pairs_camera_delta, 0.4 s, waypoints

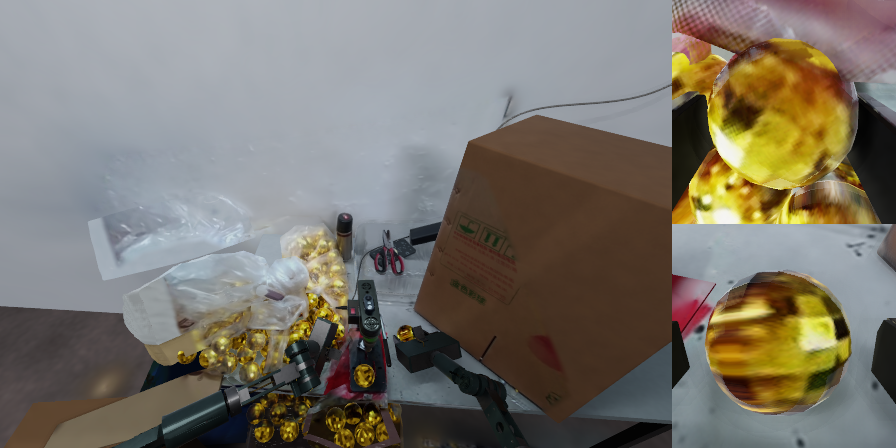R 227 352 909, -21 2 98, 96 -18 21, 80. L -22 372 876, 23 37 90, -37 89 -27, 55. Base. Camera 891, 0 -77 -64

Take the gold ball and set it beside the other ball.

R: position x=+0 y=-4 z=-42 rotation rx=+0.2 ry=+0.0 rz=+0.0 grip=-1 | L: position x=-10 y=-18 z=-41 rotation rx=-0.3 ry=+0.1 rz=+0.2 grip=-12 | base forward=+0 left=+0 turn_left=+0.0
